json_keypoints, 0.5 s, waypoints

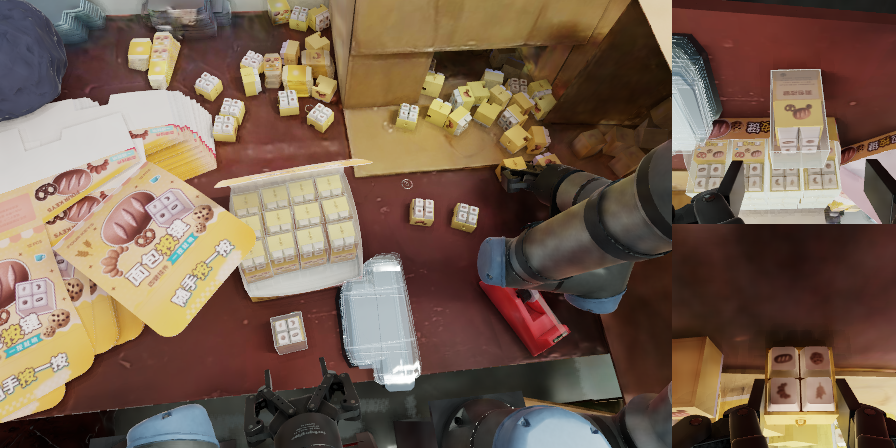R 492 -444 37, 71 8 -70, -11 99 0, 43. L 137 24 122, 71 9 -69, -12 99 1, 72. Camera 72 3 747, 42 -9 -90, -10 -99 5
{"right": {"points": [407.1, -454.0, 120.5, 495.9, -475.4, 36.7, 488.9, -413.3, 36.8]}, "left": {"points": [51.1, 12.6, 205.5, 131.1, 69.7, 122.6, 142.3, -21.8, 121.6]}}

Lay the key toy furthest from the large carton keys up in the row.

{"right": {"points": [396.2, -455.8, 168.4, 482.9, -457.1, 84.7, 480.4, -435.1, 84.8]}, "left": {"points": [51.1, 12.7, 205.4, 131.1, 69.7, 122.5, 142.3, -21.6, 121.5]}}
